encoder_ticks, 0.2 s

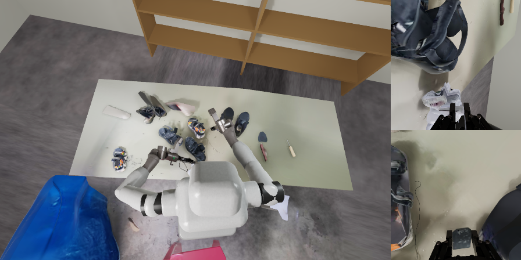R joints 31 8 -33 -50 20 53 0, 522 -129 49, 33 11 -94, 32 -95 0, 31. L joints -18 40 57 -79 -79 55 -22, 252 62 95, -19 -79 -59, -14 -57 81, 12. Camera -2 49 1435, 35 -2 -94, -9 -100 -2
2395,2137,1672,1480,2277,2652,2046,31,1844,2507,2694,1145,1146,2677,1797,12

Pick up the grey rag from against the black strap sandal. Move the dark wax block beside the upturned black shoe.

2396,2137,1672,1480,2277,2653,2047,19,1820,2530,2731,1124,1094,2663,1823,0
